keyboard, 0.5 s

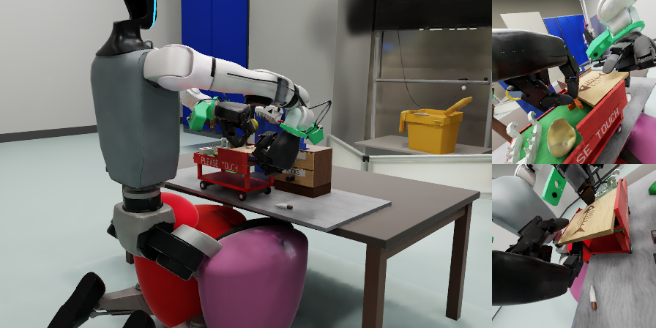R 30 214 1153, -81 10 58, 9 99 -5, 30, tips 4 68 132, 1 107 126, -42 41 60. L -15 210 1242, 26 96 7, -83 19 52, 0, tips 8 -85 123, 4 -92 121, -42 -40 59. Camera 352, 0 20 98, 100 0 0

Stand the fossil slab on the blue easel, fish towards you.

R> a1 r1 w1 x4 index 0 -1 0 L> d3 s4
